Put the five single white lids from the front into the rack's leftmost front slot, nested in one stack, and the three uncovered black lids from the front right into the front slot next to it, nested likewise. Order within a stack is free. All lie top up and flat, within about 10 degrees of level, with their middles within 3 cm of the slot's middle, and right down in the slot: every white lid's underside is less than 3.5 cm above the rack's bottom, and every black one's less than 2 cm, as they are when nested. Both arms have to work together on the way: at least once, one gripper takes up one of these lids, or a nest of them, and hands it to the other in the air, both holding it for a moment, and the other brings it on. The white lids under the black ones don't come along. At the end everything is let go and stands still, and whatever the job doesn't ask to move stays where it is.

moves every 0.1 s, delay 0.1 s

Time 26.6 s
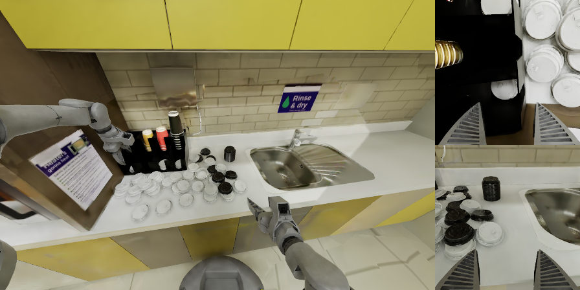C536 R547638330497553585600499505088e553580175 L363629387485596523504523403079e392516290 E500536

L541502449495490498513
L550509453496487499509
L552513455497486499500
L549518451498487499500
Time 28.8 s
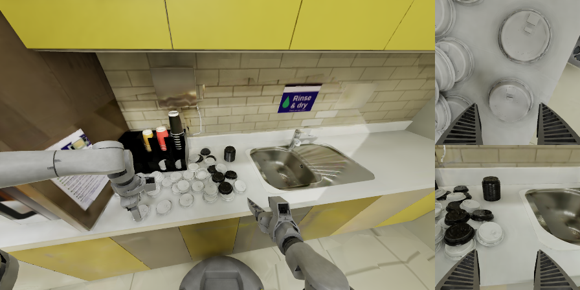C536 R547638330497553585600499505088e553580175 L403657327481598505543513411091e381525274 E500536

L502512499
L502511500
L502506500500501499495e502495505
L502502500500501499495e502492504
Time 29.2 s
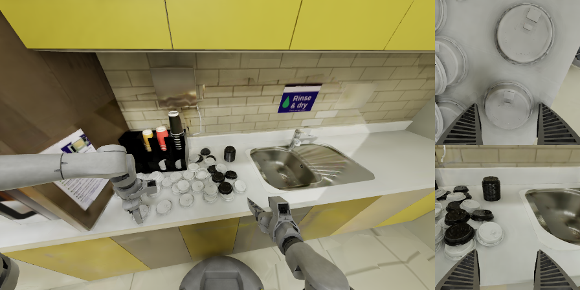C536 R547638330497553585600499505088e553580175 L403661327482598505543512410090e382526275 E500536

L500500500500500500500 B500500500
L500500500500500500500
hold
L501501497
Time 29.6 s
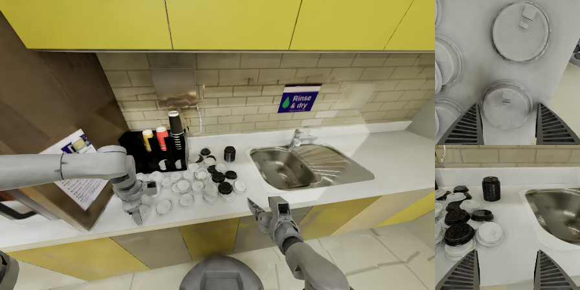C536 R547638331497553585600499505088e553580175 L403661326482598504543512410087e382526275 E500536

L500501498
L500501498
L501501499
L501500500
L502500501500500499500
L502500502
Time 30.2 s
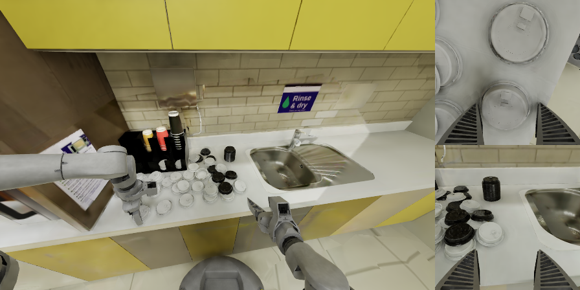C536 R547638331497553585600499505088e553580175 L404661325482598503543511410087e382526275 E500536

L502500503501500499495
L502500503501500499495
L502499502501500500492e502493503
L502500502501501500492e502492505
